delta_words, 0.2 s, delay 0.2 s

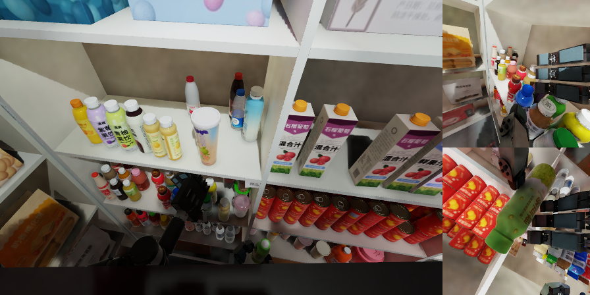R 163 875 214, 49 10 87, 87 6 -50, 27, tips -112 -60 135, -119 -122 124, -81 -124 122, -49 -131 117. L -162 736 382, -73 66 18, -12 -39 92, 53, tips -111 62 133, -115 121 139, -92 141 134, -68 159 126. Base. Camera 951, 0 74 68, 100 0 0

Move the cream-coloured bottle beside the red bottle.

R right 0 tipaway 0 close 2t500500500i500500501m500500501r500501500 L right 119 down 22 away 15 tipnear 8 cw 19 tipright 14 close 1t500500500i500500500m500500500 B500500500
